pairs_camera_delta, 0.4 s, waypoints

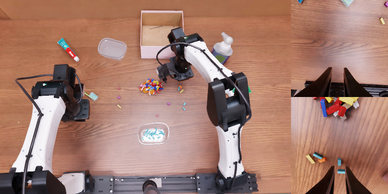R 140 -88 951, 1 33 94, -31 -90 32, 15. L -230 70 792, 1 34 94, 100 -6 1, 19. Camera 909, 0 -34 -94

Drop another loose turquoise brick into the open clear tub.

R: position x=+7 y=+7 z=+21 rotation rx=-2.1 ry=+0.8 rz=+0.1 grip=+1 | L: position x=+0 y=+0 z=+0 grip=+1
